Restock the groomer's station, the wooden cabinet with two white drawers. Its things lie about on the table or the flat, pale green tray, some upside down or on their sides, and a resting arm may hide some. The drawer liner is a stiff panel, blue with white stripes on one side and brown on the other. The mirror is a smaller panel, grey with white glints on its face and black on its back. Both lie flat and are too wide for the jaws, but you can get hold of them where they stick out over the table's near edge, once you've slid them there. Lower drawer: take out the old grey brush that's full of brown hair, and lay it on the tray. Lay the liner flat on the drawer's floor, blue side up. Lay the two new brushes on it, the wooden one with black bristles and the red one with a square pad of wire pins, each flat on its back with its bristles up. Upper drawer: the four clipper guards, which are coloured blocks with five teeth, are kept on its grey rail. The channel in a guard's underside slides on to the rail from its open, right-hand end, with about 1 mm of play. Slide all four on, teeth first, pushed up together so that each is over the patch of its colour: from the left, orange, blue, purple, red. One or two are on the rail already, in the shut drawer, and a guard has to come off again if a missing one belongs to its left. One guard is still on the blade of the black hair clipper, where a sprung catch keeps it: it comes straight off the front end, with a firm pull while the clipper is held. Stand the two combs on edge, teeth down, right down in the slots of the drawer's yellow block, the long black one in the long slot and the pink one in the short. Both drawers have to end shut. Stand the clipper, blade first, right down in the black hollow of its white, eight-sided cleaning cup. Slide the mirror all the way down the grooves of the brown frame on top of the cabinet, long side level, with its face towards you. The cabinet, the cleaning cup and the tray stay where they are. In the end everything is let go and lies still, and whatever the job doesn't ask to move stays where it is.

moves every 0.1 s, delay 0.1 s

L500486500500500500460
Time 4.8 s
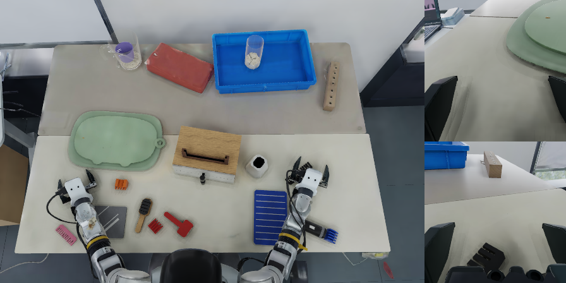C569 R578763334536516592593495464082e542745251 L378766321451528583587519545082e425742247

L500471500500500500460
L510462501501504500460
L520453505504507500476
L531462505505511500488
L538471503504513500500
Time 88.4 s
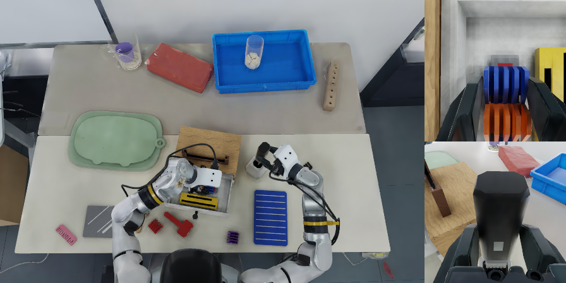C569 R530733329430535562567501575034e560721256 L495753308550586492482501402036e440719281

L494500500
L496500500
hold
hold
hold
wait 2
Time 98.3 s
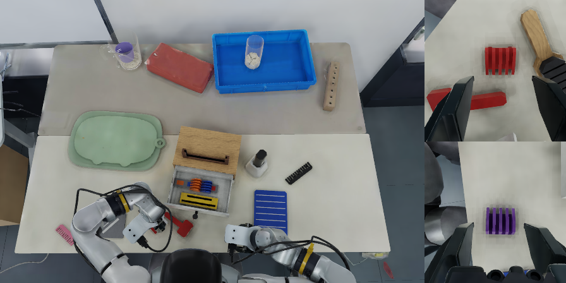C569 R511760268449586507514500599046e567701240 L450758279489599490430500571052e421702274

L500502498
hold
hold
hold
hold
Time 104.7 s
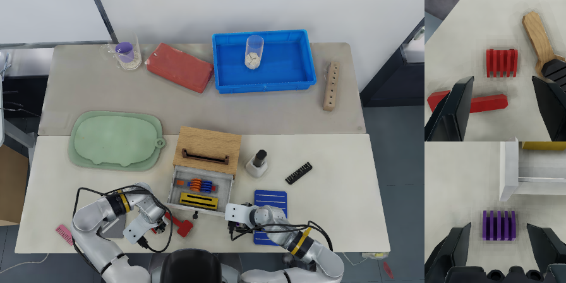C569 R512764283449586507516501599052e565714249 L450758278489599489430500571052e421701274

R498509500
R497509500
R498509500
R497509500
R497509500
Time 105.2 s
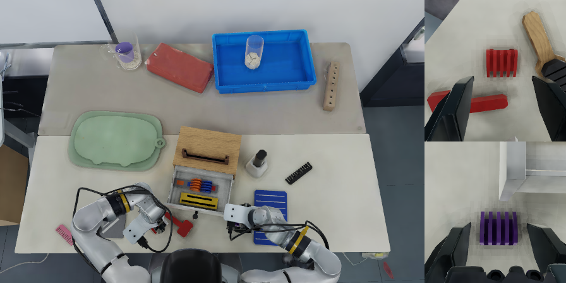C569 R511768283450586507516501599052e564716249 L450758278489599489430500571052e421701274

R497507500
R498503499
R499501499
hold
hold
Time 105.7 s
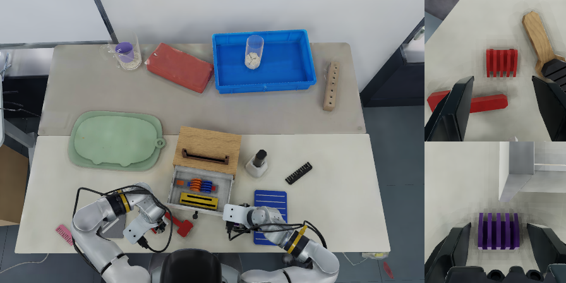C569 R511770283450586507516501599052e563718250 L450758278489599489430500571052e421701274

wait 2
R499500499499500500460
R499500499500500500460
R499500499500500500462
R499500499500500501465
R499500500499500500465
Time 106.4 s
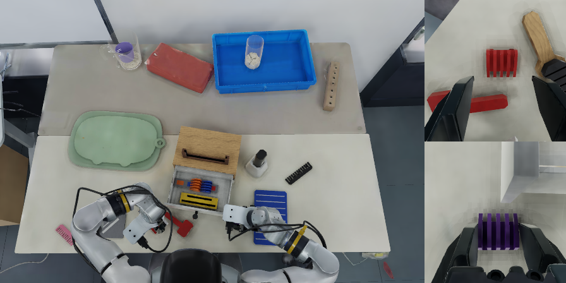C569 R510770283450586507516501599036e563718250 L450758278489599489430500571052e421701274

R500500500500500500465
R502499500
R503499499
R507492496
R511485494
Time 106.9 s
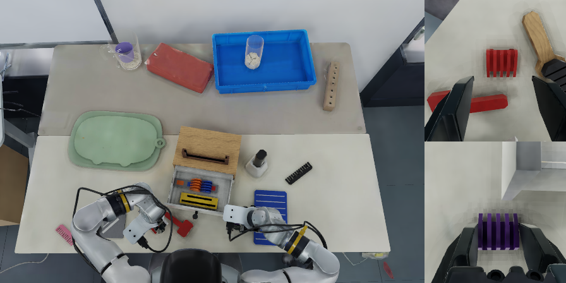C569 R511770282450586508516501599036e564717249 L450758278489599489430500571052e421701274

R512473498
R509463504
R505469506
R503470512
R503468517
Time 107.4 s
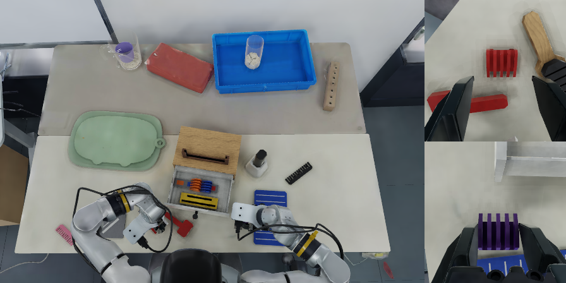C569 R516759283451587508516500599036e566708247 L450758278489599489430500571052e421701274

R507464523
R500468525
R491472528
R488479525498502500490
R486491524498504498490 Le501494501
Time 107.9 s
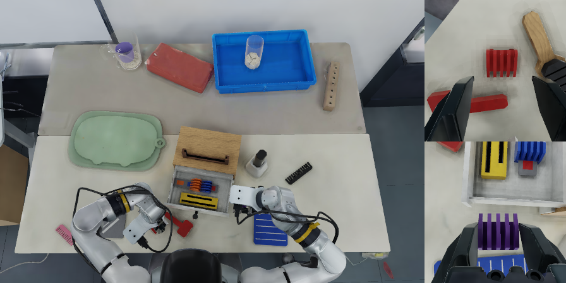C569 R513744293448585508514499599036e563707255 L450758278489599489430500571052e421701274

R483500521498504498490 Le502494501
R481503519498503498490
R486503517499503498490 L499501498
R490501514
R493503511
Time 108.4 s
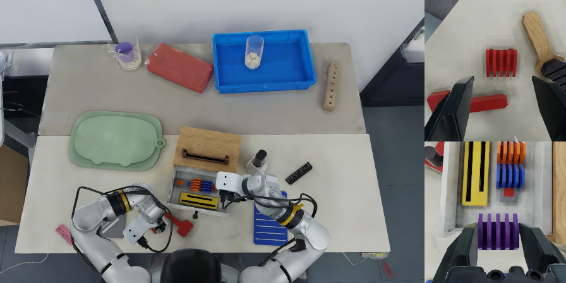C569 R505744300449586506515502599036e556709267 L450758278489599489430500571052e422700274

R494504510
R494504509
R495502509
R495501509
R495501508
